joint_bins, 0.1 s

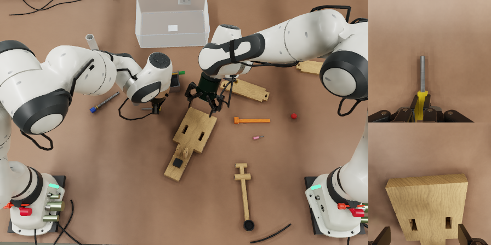R joints 34 28 12 -116 32 129 50, 306 -63 79, -45 24 -86, -47 -88 0, 88. L joints -68 30 15 -122 -5 145 -139, 357 118 18, 3 10 -99, 100 1 3, 12. Camera -239 -15 1154, 42 1 -91, 0 -100 -1

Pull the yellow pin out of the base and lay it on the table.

128 128 128 128 128 128 128 255 128 128 128 128 128 128 128 0
